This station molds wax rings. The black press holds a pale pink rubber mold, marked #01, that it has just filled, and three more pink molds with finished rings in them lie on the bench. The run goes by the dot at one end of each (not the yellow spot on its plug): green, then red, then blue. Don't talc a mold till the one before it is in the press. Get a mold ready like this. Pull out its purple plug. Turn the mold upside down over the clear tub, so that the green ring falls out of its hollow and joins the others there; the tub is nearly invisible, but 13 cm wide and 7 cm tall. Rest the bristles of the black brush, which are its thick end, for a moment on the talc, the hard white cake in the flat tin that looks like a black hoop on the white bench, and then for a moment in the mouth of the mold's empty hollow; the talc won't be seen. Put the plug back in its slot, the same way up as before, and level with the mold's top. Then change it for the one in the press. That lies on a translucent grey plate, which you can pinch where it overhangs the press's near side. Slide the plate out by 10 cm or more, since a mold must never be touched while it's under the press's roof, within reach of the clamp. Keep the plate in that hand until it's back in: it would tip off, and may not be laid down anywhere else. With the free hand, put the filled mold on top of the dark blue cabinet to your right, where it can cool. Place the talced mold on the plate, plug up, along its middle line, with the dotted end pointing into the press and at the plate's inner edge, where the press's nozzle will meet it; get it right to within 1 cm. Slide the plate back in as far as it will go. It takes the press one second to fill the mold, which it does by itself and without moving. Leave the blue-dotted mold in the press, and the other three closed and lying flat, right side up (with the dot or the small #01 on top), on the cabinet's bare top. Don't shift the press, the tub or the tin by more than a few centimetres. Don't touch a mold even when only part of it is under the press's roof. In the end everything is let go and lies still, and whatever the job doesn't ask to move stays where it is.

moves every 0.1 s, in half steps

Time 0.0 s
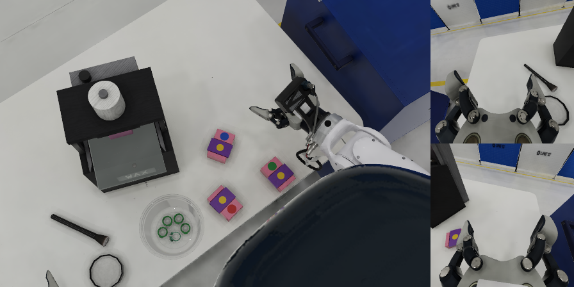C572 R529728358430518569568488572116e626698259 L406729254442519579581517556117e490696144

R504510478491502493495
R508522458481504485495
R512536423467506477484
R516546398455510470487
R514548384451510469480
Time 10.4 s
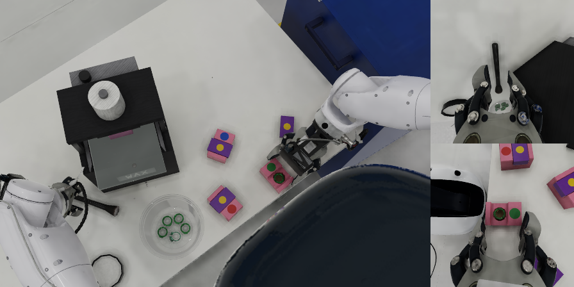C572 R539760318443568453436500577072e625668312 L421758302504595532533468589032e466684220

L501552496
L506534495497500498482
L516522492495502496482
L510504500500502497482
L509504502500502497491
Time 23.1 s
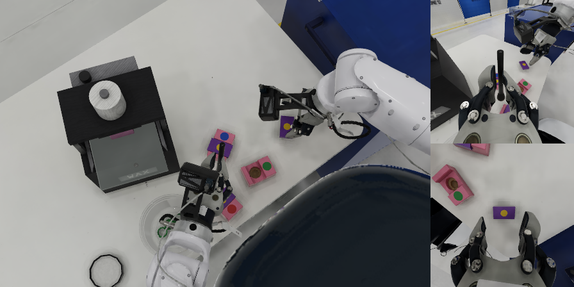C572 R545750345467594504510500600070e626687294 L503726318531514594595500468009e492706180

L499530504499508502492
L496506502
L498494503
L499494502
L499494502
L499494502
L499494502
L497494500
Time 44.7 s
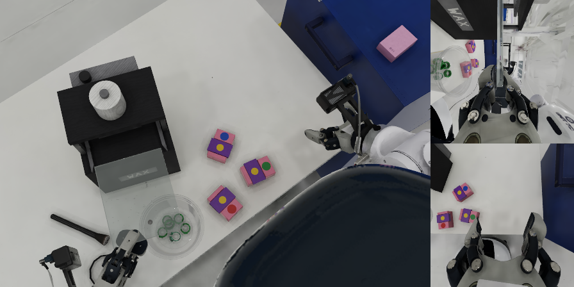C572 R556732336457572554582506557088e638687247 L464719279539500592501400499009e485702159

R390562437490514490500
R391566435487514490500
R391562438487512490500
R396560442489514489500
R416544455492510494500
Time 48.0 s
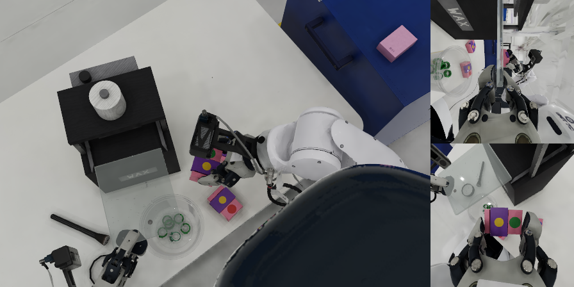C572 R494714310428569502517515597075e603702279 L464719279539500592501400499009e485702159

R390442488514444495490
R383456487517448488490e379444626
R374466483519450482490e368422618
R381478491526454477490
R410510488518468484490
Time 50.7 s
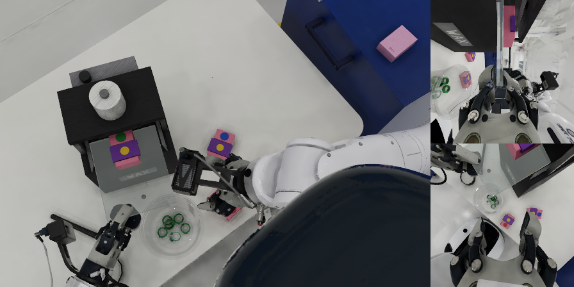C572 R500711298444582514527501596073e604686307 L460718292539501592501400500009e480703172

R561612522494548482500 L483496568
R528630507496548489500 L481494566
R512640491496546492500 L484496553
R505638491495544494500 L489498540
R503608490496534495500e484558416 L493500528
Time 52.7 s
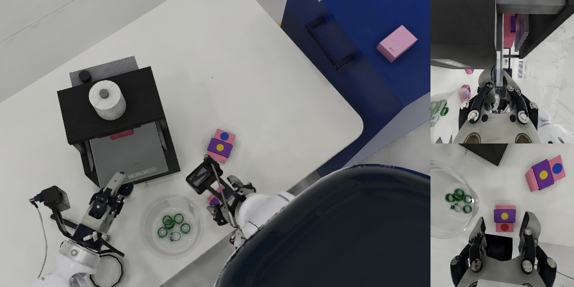C572 R505750300464586536571500571071e605700287 L455719307539500592501400500009e475702186

R502542501 L499498504
R505554496e503520447 L499498504
R504552495498500496500e501522440 L499498504
R505532494497502498469 L499498504
R503510500498500499469 L499498504
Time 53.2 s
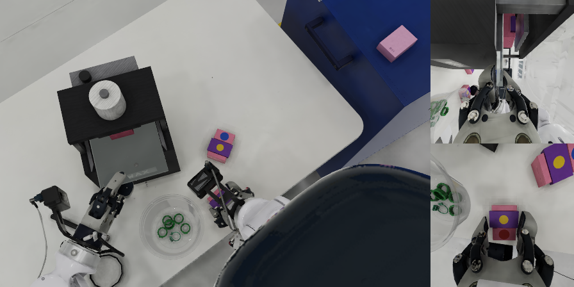C572 R506760300466587535571500571058e606703278 L455719307539500592501400500009e475702186

R499500502500500500480 L499498504
R500500500500500500484e499506482 L499498504
R500500500500500500484e499506482 L499498504
R500500497497500500484 L499498504
L499498504
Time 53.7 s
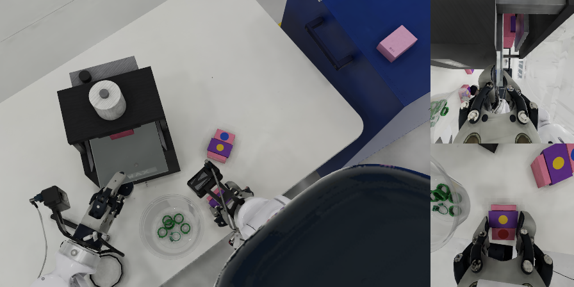C572 R506760300466587535571500570056e606704276 L455719307539500592501400500009e475702186

L499498504
L499498504
L499498504
L499498504
L499498504
L499498504
L499498504
L499498504
R500484500 L499498504500500500527
R500466500 L499498504500500500527
R499430514502496501490e499500504 L500500503500500500520
R499404527502492501490e497496513 L503504500
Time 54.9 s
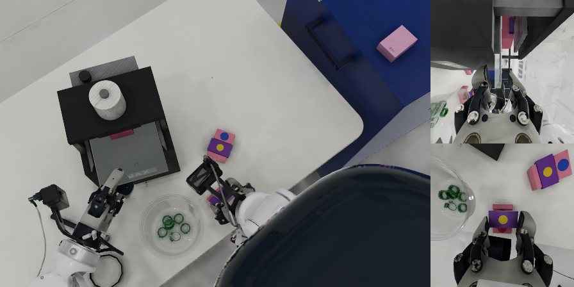C572 R506750301465588533569500573056e606703279 L455718307539500592501400499034e474702185

R495426578500482503490 L508504476
R495460620503468502490 L515504451496502502500
R517480650506464499490 L505518435478510521500
R531488646503462500490 L496524434465518539500
R563504630503464500490 L484520449460522548500
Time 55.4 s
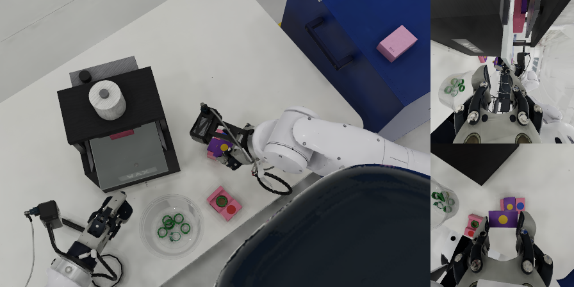C572 R509742329454587519540501592056e611695293 L456722295545524586520403517034e470700176

R588518614503462500490 L481524465456524550500
R612534590501464496490 L470524477452520549500
R625540577501468496490 L463528479450516547500
R598560553501476496490 L451538482446506544500
R570578540501486496490 L441546485444496540500
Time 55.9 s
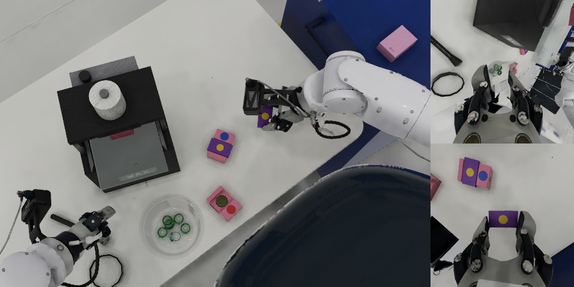C572 R531750348451587506511500599056e625683300 L447731288535573559556433549034e454691178

R536566513498494499490 L433554488443484534500
R516550502 L425560492444474530500
R500524497500500500514 L426562498446468527500e473452590
R500510497498500499514 L422564500448464525500e485450607
R500500500500500500511 L430554499456470521500
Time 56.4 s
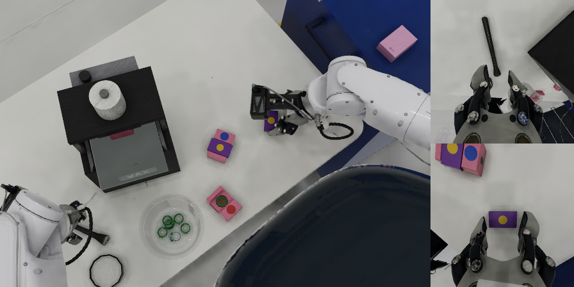C572 R535760350451587504508500600068e624684300 L426749285500599515548487587034e446679200

L447542499465474516500
L473522499481486508500
L493506499494496501500
hold
hold
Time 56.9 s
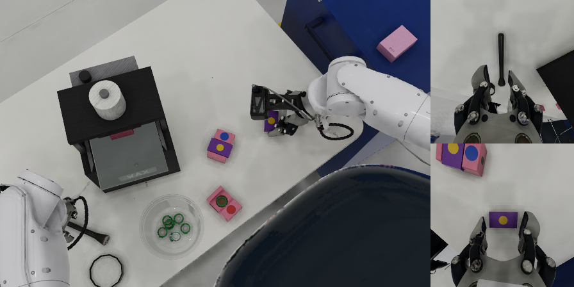C572 R535760349451587504508500600069e624684300 L420753285494600503541500591034e448676211

hold
hold
R497476498
R496452495
R478440457504516508500
R463444421507532513500
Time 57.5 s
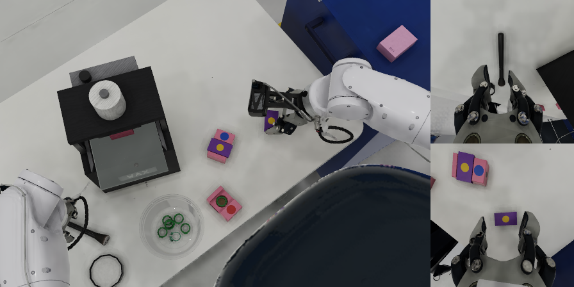C572 R532751345450586512519498598069e628683297 L420753285495600502541500591034e448676211

R451472378505534516500
R444494370505538519500
R443504359504538521500
R441504358504538521500
R440504359504538521496
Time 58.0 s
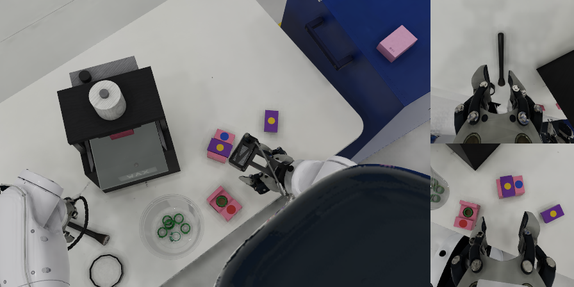C572 R519749315446574540555495583068e629693275 L420753285495600502541500591034e448676211

R440506362502538520500
R452506389501528516500
R464506416499520512500
R484504459499510504500e479510446
R493504479e492502471
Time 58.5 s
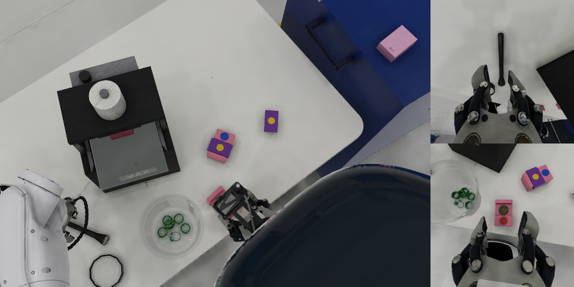C572 R510749295448567552570500571066e621701256 L420753285495600502541500591034e448676211

hold
hold
hold
R498514499 L500514500
R497528500 L500526500
R497538498499500502500 L501536498
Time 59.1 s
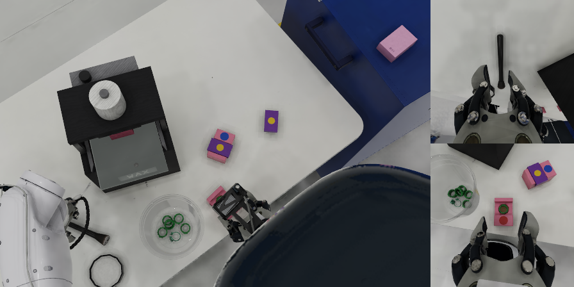C572 R510752295448568552571500571066e620701255 L420755285495600503541500591034e449676212

R497540498e490502477 L502540497
R500538497e490502477 L502538497
R500536497 L502534497502500501500
R498520499497500500465 L501520498502500501480
R500506500497500500465 L502508497500500500480
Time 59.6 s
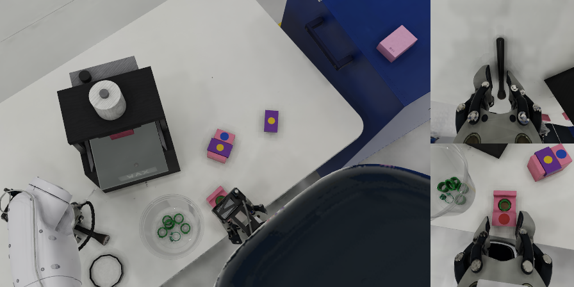C572 R510760295447568551571501571051e619701251 L421763285494600503541500591022e452678213

R499498502502500501477 L498500499500500500481
R497498500502500501482 L497500500500500500491
R500500500500500500482
R498500499500500500482
hold
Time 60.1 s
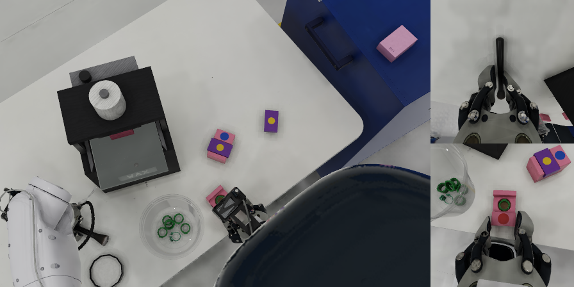C572 R510760295447567552571501571048e619701251 L421763285494600503541499591011e452678214

hold
L500500500499498502490
L500500500499498502490
L500500500500500500491
hold
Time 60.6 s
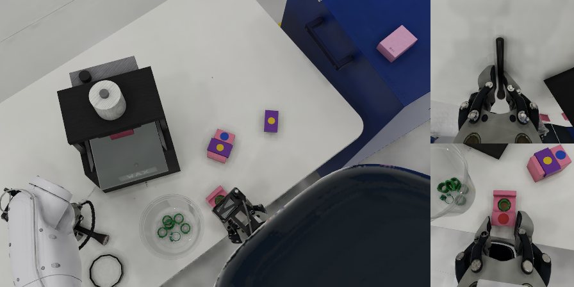C572 R510760295447567552571501571048e619701251 L421763285494600503540500591010e452678214

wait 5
R500476500
R499452502499500502490
R489416504485492516490
R482396504473486528490
R478398516468484538490
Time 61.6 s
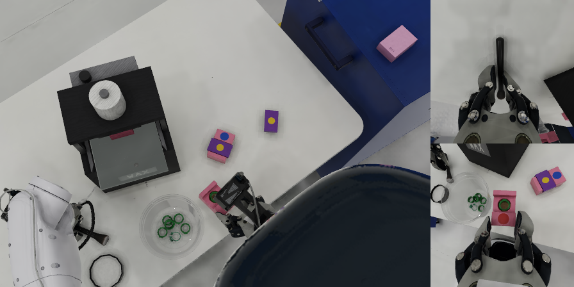C572 R507745294438567541566516574048e623699254 L421763285494600503540500591010e452678214

R475416513460482545490
R478426521458482544490
R478428521458482544490
R471434508455482541490
R465444493452482536490
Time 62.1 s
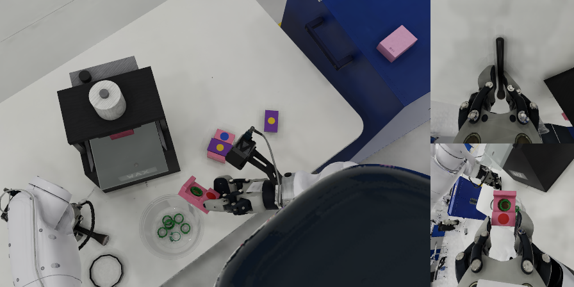C572 R498724293408540498530572562048e624699258 L421763285494600503540500591010e452678214

R454454464447480529490
R446462443443480524490
R442472425440478519490
R443480417439478516490
R456486436439484516490
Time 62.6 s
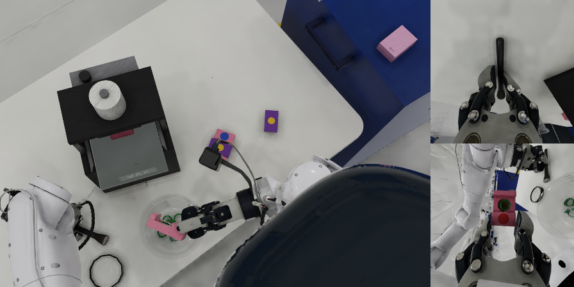C572 R484715277406511466505598517048e610705258 L421763285494600503540500591010e452678214

R468490453441488517490
R481496475442494519490
R491498488444496520490
R498492499445500518490
R499484504445500518490
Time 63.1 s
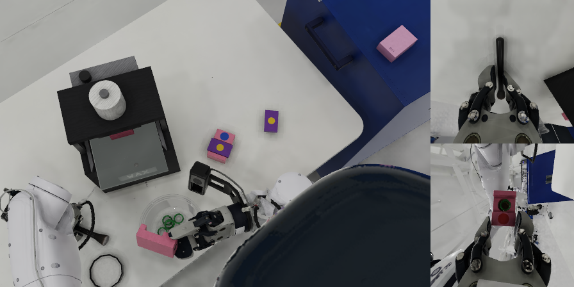C572 R481712271410475465488593465048e600706251 L421763285494600503540500591010e452678214

R500470503444500520490
R500462503442500519490
R502458501451500517490
R503462500459502514490
R503478500478502508490
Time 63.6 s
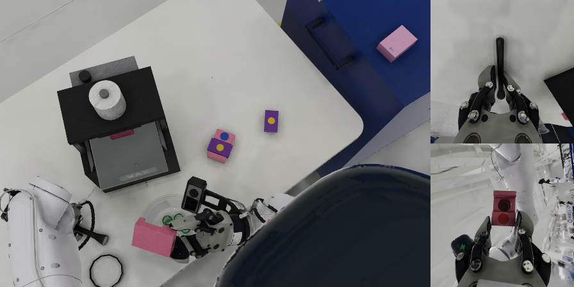C572 R481703272415451481476568431048e594706242 L421763285494600503540500591010e452678214

R503494500495500504490
hold
hold
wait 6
R505504509518498494490
R512510517535496487490
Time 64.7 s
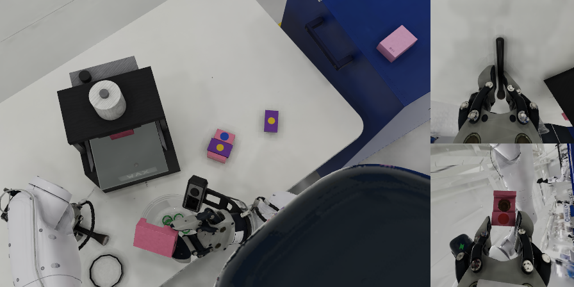C572 R482703272414454477479572434048e596706245 L421763285494600503540500591010e452678212

R519514530554494483490 L500476500
R523518533565492482490 L498452499502502501491
R523516538568492482490 L483426499515512519491
R523516538566492480490 L471414498527518534491
R523516538567492479490 L472436491535526543491
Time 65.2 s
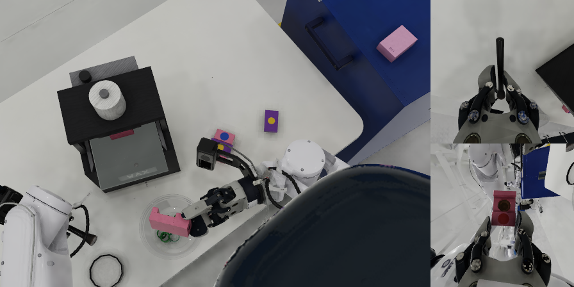C572 R488709281412491454498599484048e604706263 L416748285478596518549495587010e446680198

R525516537569490480490 L470458489540528546491
R525514537568490482490 L474472482538528545491
R523516536566490480490 L471472482537528547491e536540389
R524516534566490480490 L483474476538526545491e546534389
R524516534568490482490 L497478472541524542491
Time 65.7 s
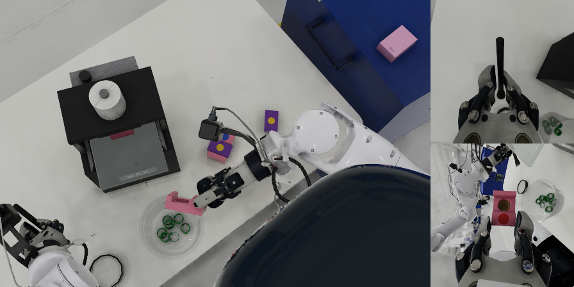C572 R494714290418533454514591539048e611701278 L408738284452568555571493570010e451688171

R526518535568490482490 L528486458541526542491
R526518535568488482490 L553492448541526542491
R536528541565482488490 L592506437539522535491
R548538545565476492490 L613512430538520530491
R567558554557468499490 L624518432534520524491
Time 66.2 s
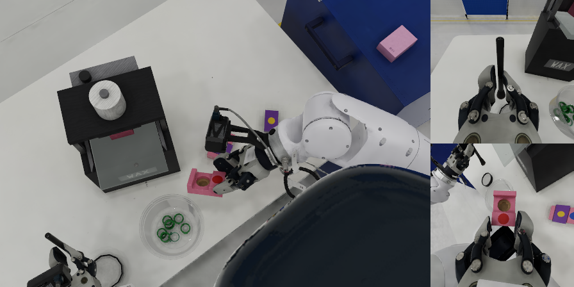C572 R503722302429566476515548587048e619693290 L424732273451518585586499550010e464688147

R579570554552460505490 L621520432531518522491
R590586563541458509490 L576544458517510511491
R594586558530454511490 L532570482503504502491e540528514
R598590563527456511490 L506552495e526524518
R594588561526454512490 L497534498
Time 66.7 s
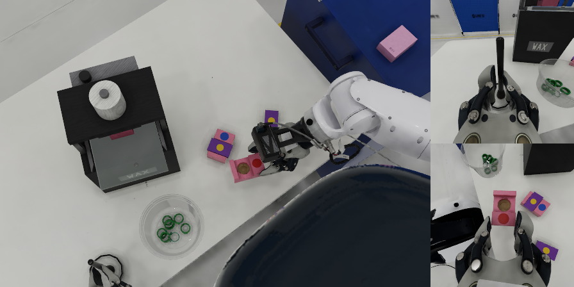C572 R526743319432567470467508594048e630684294 L440742264458500591591501542010e475692144

R568590543517468508490e496464548 L497514500
R551596529512476504490e482476546 L498512499
R531580512503486500490 L500512497
R512552501 L501512496
R497518498499500502517 L501512496
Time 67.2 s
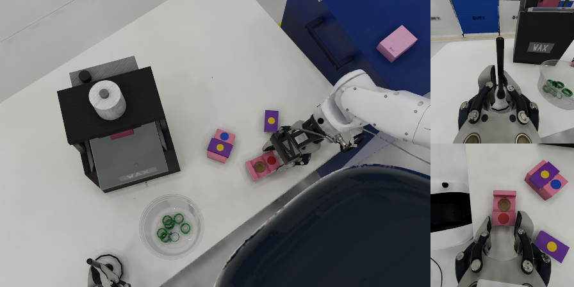C572 R534760324434567465454501589049e627681300 L440742264458499591591501542010e475693145

R498506496500500500517e501480521 L501512496
R500502497500500500513e501478521 L501512496
R505502496 L501512496
R501502496 L501510496
L501510496
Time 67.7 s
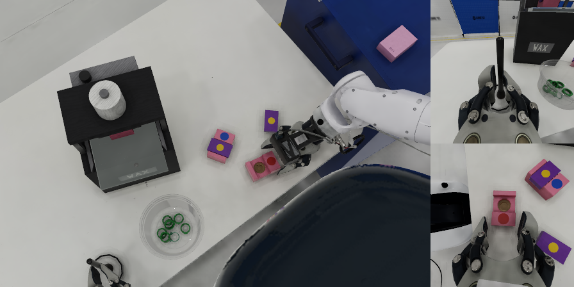C572 R534760324434567465454501589063e627678302 L440742264458499591591501543010e475693145

L502510497
L502510497
L501510496
L501510496
L502510497
L502510497
L501510496
L501510496
L502510497
R500476503 L502484497
R501450506501502498500 L502458497
R501444541504524485500 L516412512503502500491
R503450571507544475500e528442522 L529380525506506499491
R503472584508552471505e513456523 L562392551508512499491
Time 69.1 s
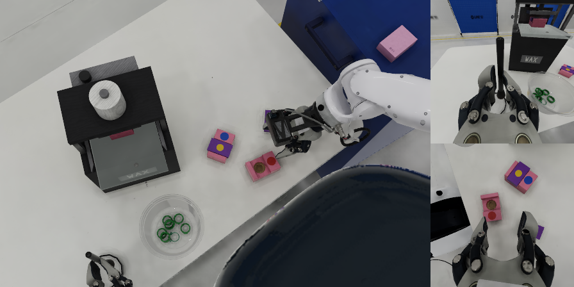C572 R534750335437576483477503597064e632671305 L444726268460500592592501540010e472688141

R507498589507554468505 L584418568508516499491
R502506572505546474505 L603454580510520497491
R496502558503536480500 L606476585512520497491
R494496531502518491500 L608494589511520496491e540552566
R494494508 L607498591510520497491e543548572
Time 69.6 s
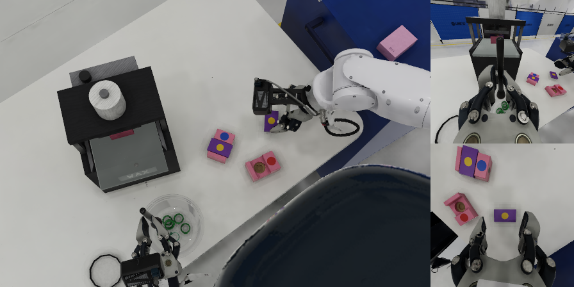C572 R535751349451587504508500600069e629671307 L471718288476494597597497523010e476697152

R499498502 L604500591507520498491
L604502591503522500491
L601502594496522502491
L600502596491520505491
L588526586491522508491
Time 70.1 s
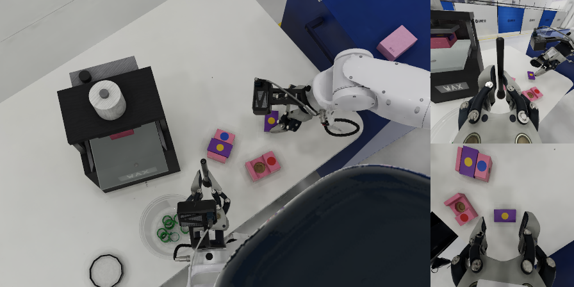C572 R535751349450587504508500600069e629671307 L497721311495497600600499505010e482704172

L575556573492526507491
L536568541494518505491
L511556519499512502491
L501532506
L498508503e509502502
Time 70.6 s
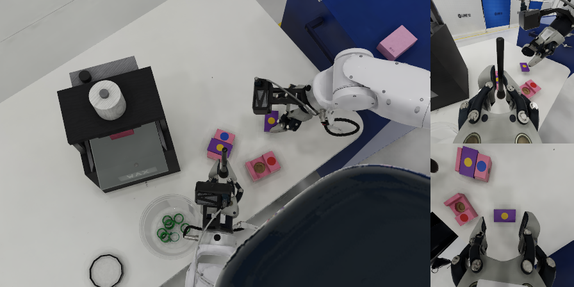C572 R535751349450587504509500600069e629671307 L504734318508501600600501492010e483705183

L500494503e508502499
L499496502
hold
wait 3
R500522500 L519482505
R500542500 L540468511
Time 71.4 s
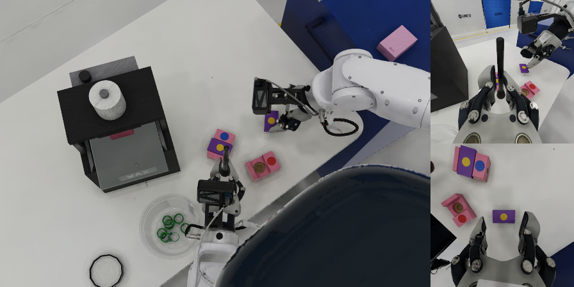C572 R535753349450587504509500600069e628673307 L506732319508501600600501492010e485705183

R502552497 L581478520506500499491
R502552497 L607498525
R501532498498502499471 L590534517
R500510497498502499471 L554552509
R500500500500500500481 L520554503
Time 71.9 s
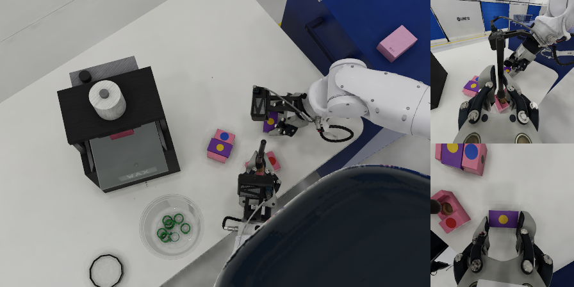C572 R535761349451587504509501600057e626676306 L524737323508499600600501493010e496705191

R500500500500500500484 L507536501
R500500500501500498484 L500524503
R500500500501500498484 L499522502
L499520502
L499522502
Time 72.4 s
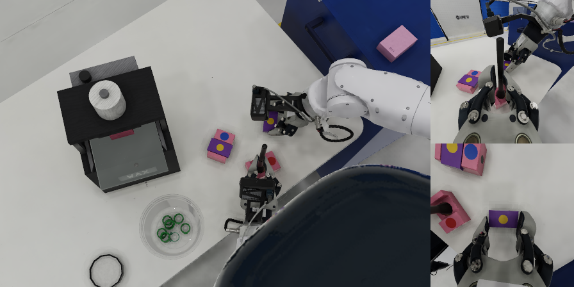C572 R535761349451587504509501600057e626676306 L525743323508498600600501492010e498705194

L499512502
L497510500
L497510498
L497510498
L497510498
L497510498
L497510498
L497510498
L497510498
L497510498
L497510498
L497510498
L497510498
L497510498
L497510498
L497510498
L497510498
L497490498
L497470498
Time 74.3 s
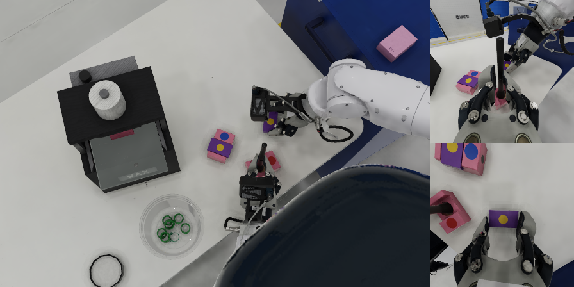C572 R535761349451587504509500600057e626676306 L525742324508500600600501492010e497705193

L498426496
L501388498
L469388478498498496491
L433404456493494492491
R500476497 L403434439487490490491
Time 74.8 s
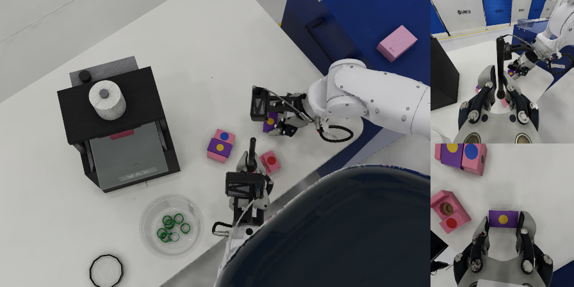C572 R535760348451587504509501600057e626676306 L515722318505506600600497495010e488705180

R499452494500496500490 L393452432483490489491
R488434460502474501490 L387462430483490489491
R479430423502454501490 L387460430485490491491e460478421
R468454394499440502490 L386462431480488490491e465474427
R468482381500434500490 L383464432479486488491
